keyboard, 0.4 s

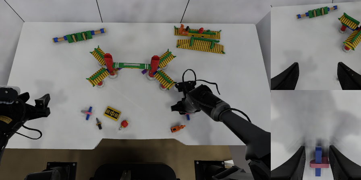R 220 735 141, 9 100 1, 98 -9 16, 35. L -303 519 135, 6 71 70, 100 0 -8, 59. Camera 750, 0 96 29, 100 0 0

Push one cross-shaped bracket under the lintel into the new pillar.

R> f1 s2 k1 x35
